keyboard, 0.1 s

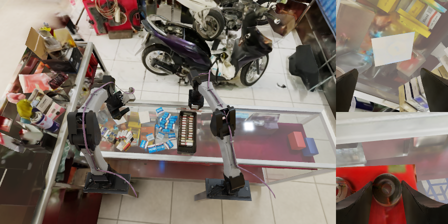R 178 955 544, 5 99 10, 99 -4 -12, 39. L -284 920 492, 23 97 12, 45 1 -89, 87. Camera 1003, 1 88 47, 100 -1 0

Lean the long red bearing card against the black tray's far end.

R> x39
